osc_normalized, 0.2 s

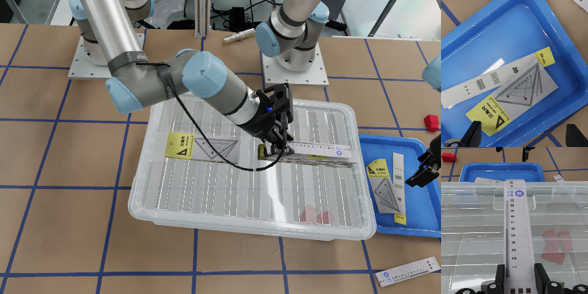R 525 217 234, 7 70 -71, 100 -10 0, 34. L 561 582 157, 2 2 -100, 75 -66 0, 88. Camera 870 7 830, -49 6 -87, 2 100 6

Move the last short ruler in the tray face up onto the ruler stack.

[0.001, -0.004, -0.003, 0.000, 0.000, 0.000, 0.86, 0.025, 0.007, -0.252, 0.031, -0.006, -0.558, -0.99]
